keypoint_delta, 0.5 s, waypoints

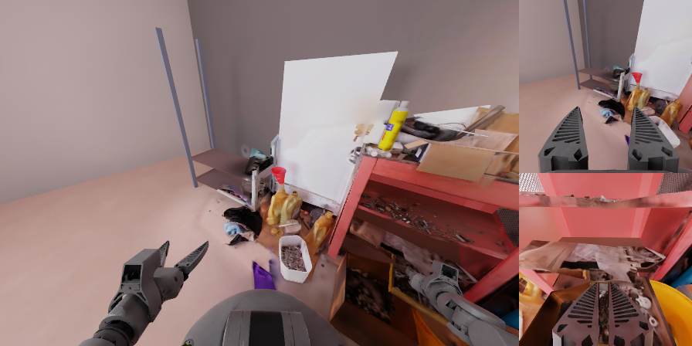R 677 683 344, 47 60 65, 81 0 -59, 19. L -230 452 303, 1 37 93, 100 -2 -1, 119. Base. Camera 548, 1 50 86, 100 -1 0

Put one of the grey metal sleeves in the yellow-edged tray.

R505533494512500491490500506 L500500500 B500500500
